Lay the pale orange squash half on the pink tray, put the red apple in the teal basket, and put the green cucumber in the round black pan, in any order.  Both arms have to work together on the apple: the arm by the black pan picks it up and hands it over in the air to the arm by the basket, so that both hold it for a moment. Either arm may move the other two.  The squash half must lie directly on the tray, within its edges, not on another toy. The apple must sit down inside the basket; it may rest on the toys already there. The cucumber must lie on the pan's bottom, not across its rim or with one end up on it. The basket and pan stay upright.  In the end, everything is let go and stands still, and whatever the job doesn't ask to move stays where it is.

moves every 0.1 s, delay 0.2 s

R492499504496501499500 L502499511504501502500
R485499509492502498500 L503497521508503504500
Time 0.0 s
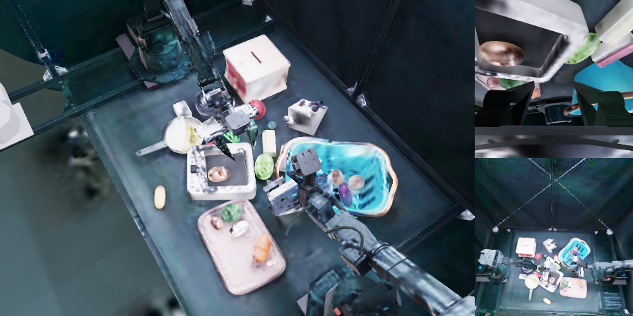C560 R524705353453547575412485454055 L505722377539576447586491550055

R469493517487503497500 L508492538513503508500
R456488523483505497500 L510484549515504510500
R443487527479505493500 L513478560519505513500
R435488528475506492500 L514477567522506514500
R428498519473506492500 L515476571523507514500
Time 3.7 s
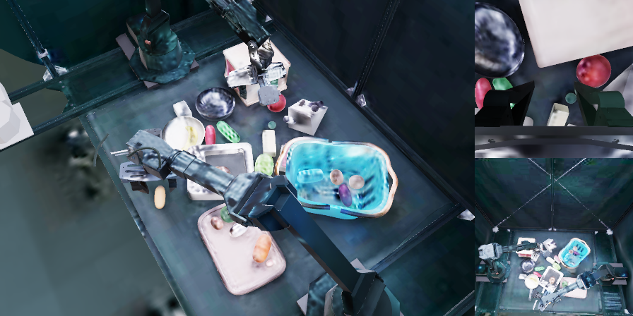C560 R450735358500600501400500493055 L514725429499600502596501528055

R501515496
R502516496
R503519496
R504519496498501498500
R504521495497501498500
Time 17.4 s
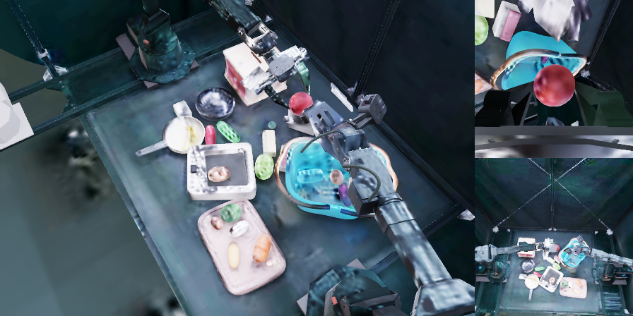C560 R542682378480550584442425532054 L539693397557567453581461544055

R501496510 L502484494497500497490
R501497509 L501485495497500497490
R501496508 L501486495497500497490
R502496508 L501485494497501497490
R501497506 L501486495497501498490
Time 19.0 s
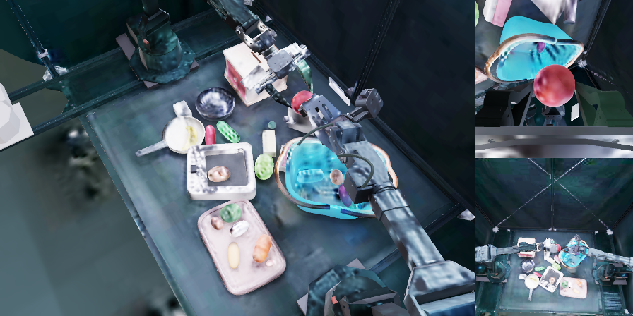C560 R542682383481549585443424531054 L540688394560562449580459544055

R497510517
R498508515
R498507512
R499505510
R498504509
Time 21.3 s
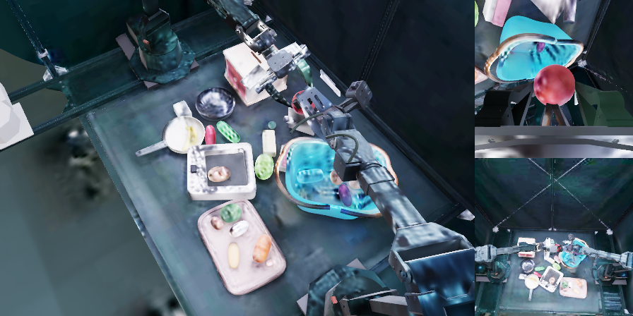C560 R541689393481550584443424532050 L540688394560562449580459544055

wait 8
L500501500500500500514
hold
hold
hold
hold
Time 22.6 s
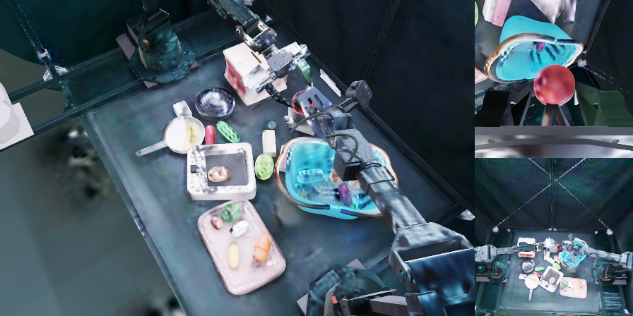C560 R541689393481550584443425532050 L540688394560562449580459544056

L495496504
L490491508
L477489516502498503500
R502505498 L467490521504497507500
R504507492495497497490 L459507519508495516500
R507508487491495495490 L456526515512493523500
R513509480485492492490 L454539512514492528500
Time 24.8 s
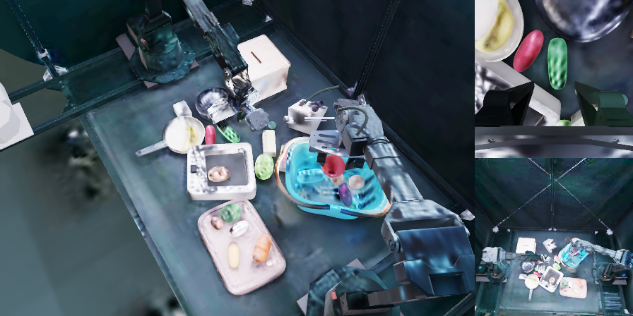C560 R560711362500600510401498516050 L496730406493599493576510564056

R499522492 L495506505502500502500
R499513492 L495506505502500502500
R500507492 L496506505
R500506491497500500490 L498504503
R500506491497500500490 L499501502
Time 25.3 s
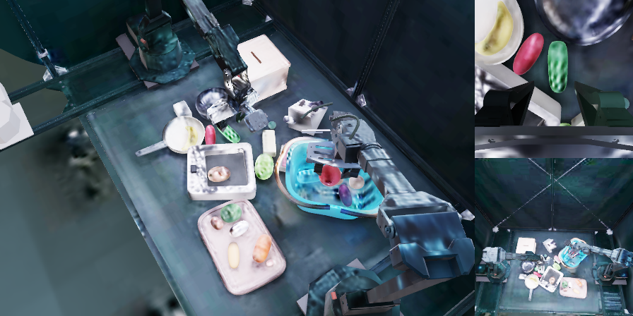C560 R560723362500600510401499516050 L495732407492599494576510564056

R500506491497500500490
R500504494
R499502496
R500502497
R500501498
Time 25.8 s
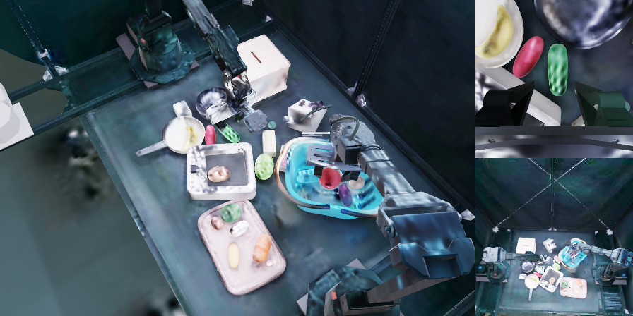C560 R560724360500600508401499516050 L495732407491599494576510564056

hold
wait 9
R500503500 L501503499
R500505501 L501506500
R500506501 L500507499
R500507501 L500508499
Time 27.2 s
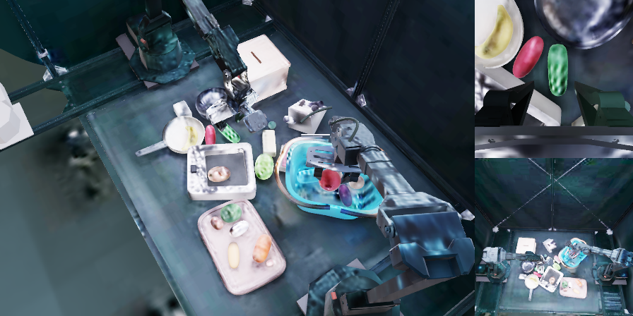C560 R560725360500600507401499516050 L495732407491599494576510564056

R500508500 L500509499
R500508500 L499508500
R499508500 L499509500
R500508500 L499509500
R500507499 L499508500
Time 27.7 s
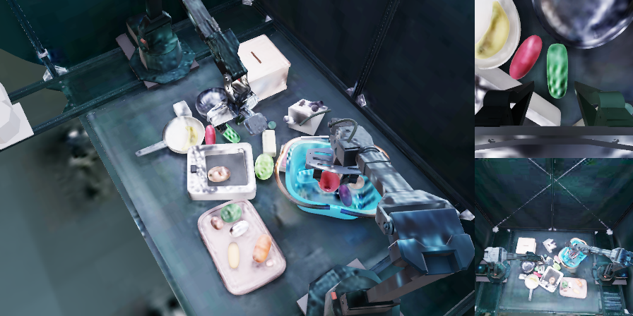C560 R560727360500600507401499516050 L495735407491599494576510564056

R500507500 L500508500
R500508501 L500509500
R500508500 L500508500
R500508500 L499509500
R500508500 L499509500
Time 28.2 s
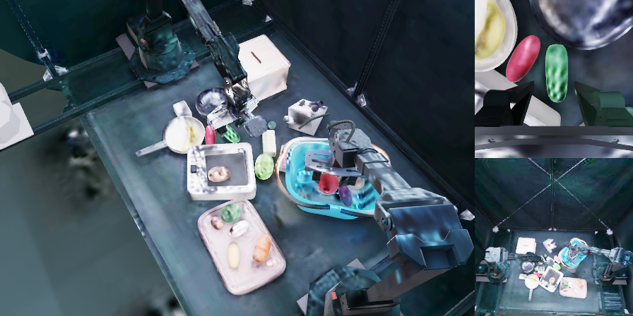C560 R560730360500600507401499515050 L495738407491599494576510564056

R501507500 L499508500
R500508499 L499509501
R500508500 L500509500
R500508500 L500508501
R500508500 L499505500
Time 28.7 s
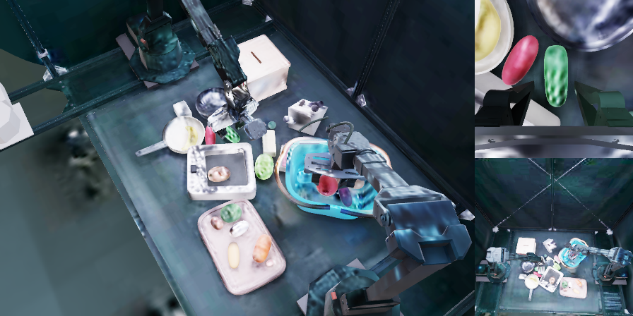C560 R560733360500600507401499515050 L495741407491599494576510564056

R500509500 L499503500
R500507499 L499502501
R500507500 L499502500
R500509500 L499502500
R500508500
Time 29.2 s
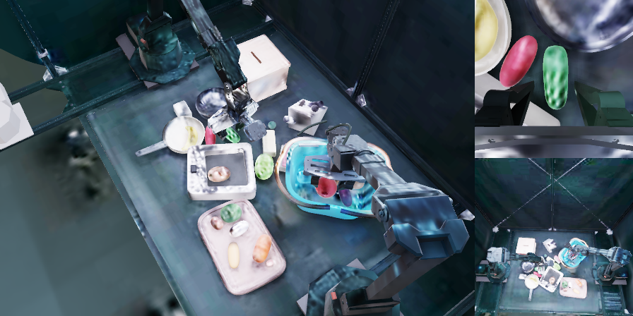C560 R560735360500600507401499515050 L495742407491599494576510564056

R500505500
R500502500
R500500500
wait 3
R500500500500500500514 L500499500500500500460
R500500501500500500507 L500499499500500500460
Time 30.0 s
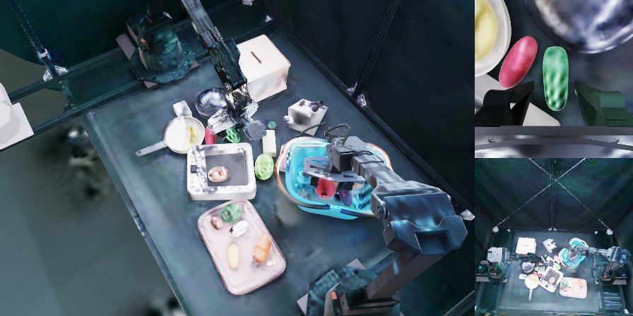C560 R560737360500600507401499515050 L495743407491599494576511564056

R500500501500500500505 L500500500500500500460
L500499500500500500473
L501500500500500500474
L500500500500500500474
L500499500500500500474
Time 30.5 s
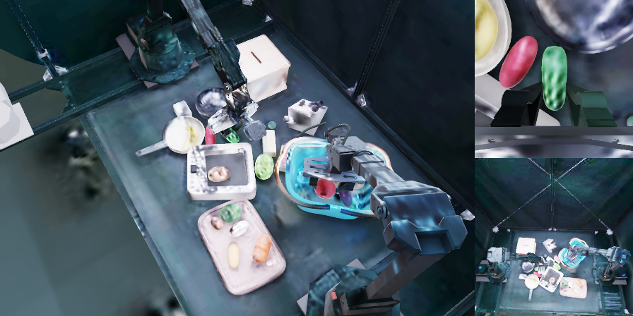C560 R560737360500600507401499515054 L495743407491599494576511564027

R500491501 L500491500
R500483501 L501482500
R500467502 L501464500
R500454504 L503448498498501498490
R500441504 L497451509497514498490
R500433504 L491460521497525498490
R508431507 L487477530498530498490
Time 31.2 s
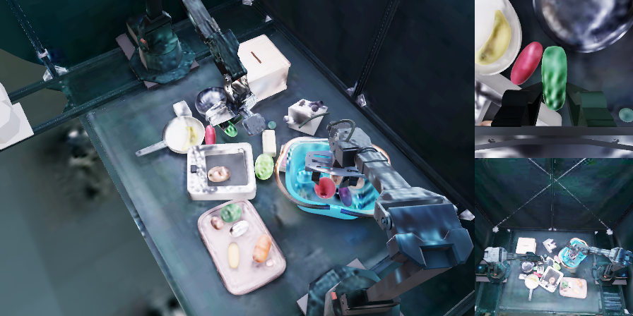C560 R560727359500600505401500515054 L493733409489599496578511561027

R517432510 L485489536500531499490
R529447514 L485496537500531499490
R536460516503502501500 L484497537499532499490
R533473514502502500500 L486511533499528499490
R527482511 L488525529500524500490
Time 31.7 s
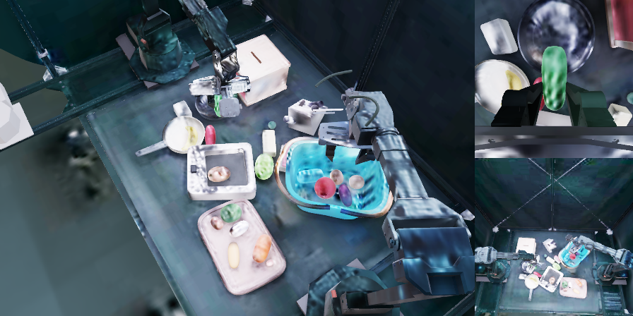C560 R564704362500600505401500514054 L488726420489599500597511521027

R515489508 L494533517500513500490
R508494505 L498535508500505500490
R504496503 L500530503
R503496503 L500523502
R502497503 L500514502
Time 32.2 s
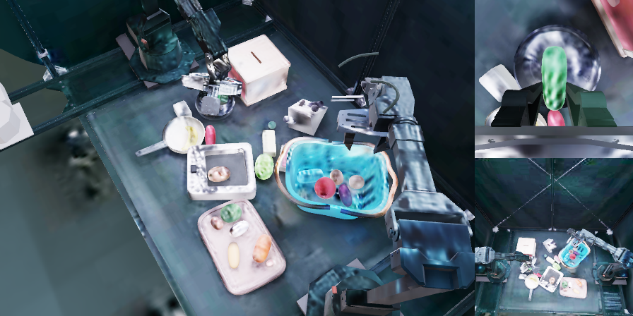C560 R573697365501600506401500515054 L483736430489599502599511489027

R503497503 L500507502
R502498502 L499504502
R502499501 L499503503
L500502502
L500502502
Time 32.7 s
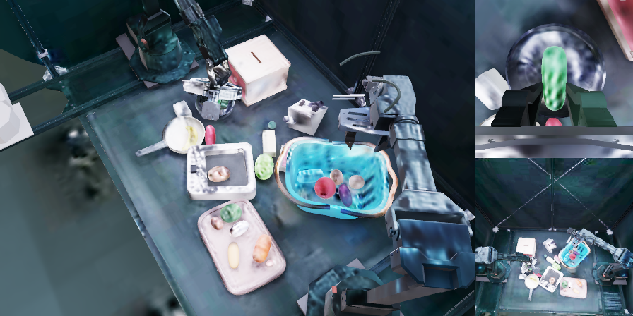C560 R574697366501600507401500515054 L483741430490599502599511489027

L499502502
hold
hold
hold
hold
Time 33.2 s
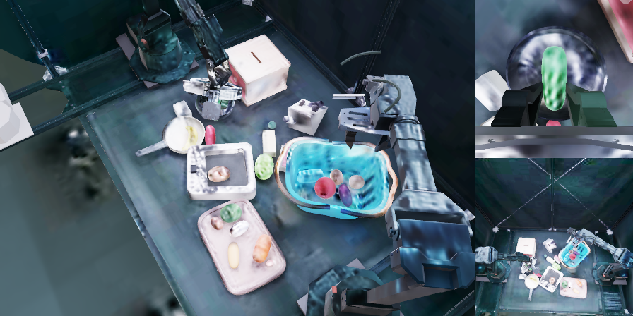C560 R574697366500600507401499515054 L483742430489599503599511489027

L500500499500499500516
L500500499500500500516
L500500500500500500513
L500499500
hold
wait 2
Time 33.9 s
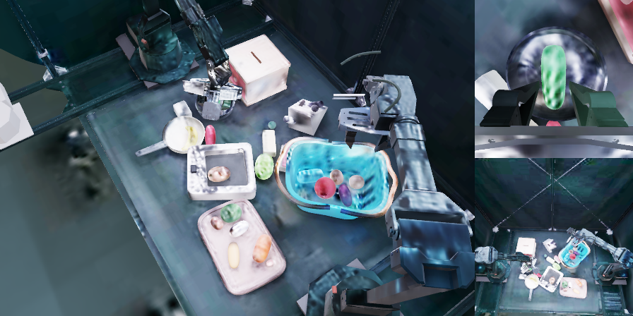C560 R574697366500600507401499515054 L483742430489599503599512489041

L501491499
L501481499
L502464498
L502451497
L491441493
L480436488
L468445483
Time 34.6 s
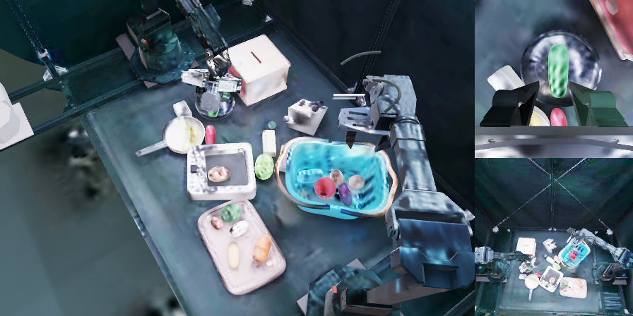C560 R574697366500600507401499515054 L482733431487599504599513490041

L461456481
L467469483
L474477486
L486486491
L495491493
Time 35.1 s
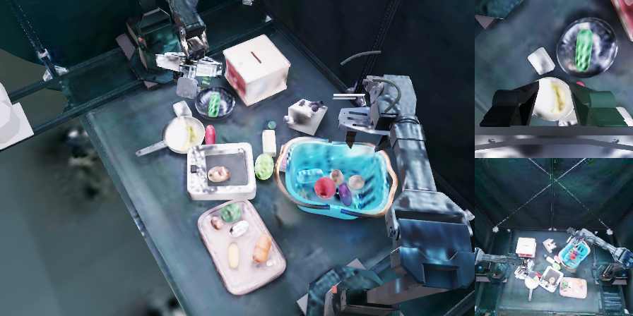C560 R574697366500600507401499515054 L469712426488599505599512490041

L499493495
L500495496
L500495496
L500495495
L500496497
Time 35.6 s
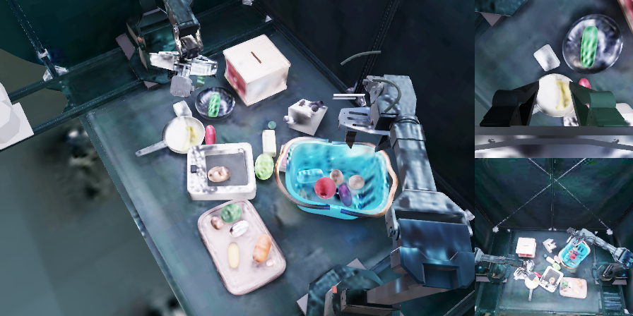C560 R574697366500600507401499515054 L467710425488599504599512490041

L499497498
hold
hold
hold
hold
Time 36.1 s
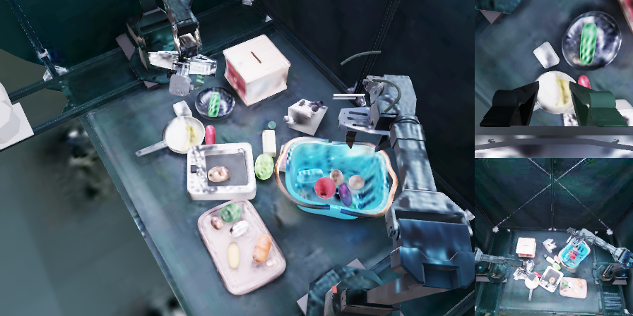C560 R574697366500600507401499515054 L467709424489599503599511490041

hold
hold
hold
hold
hold
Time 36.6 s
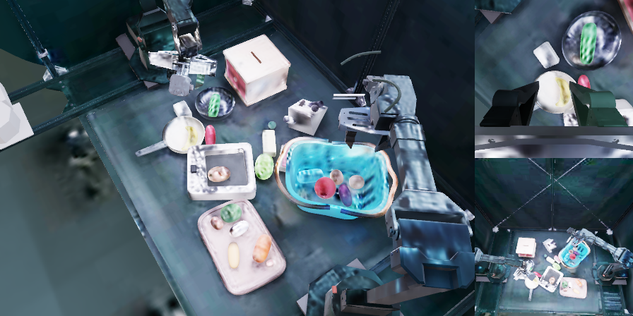C560 R574697366500600507401499515054 L467709424489599503599511490041

hold
hold
hold
hold
hold
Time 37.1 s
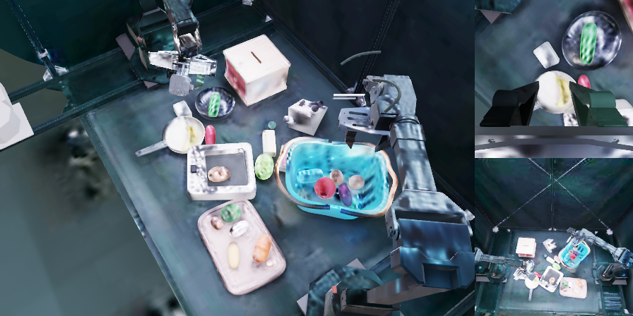C560 R574697366500600507401499515054 L467709424489599503599511490041

done
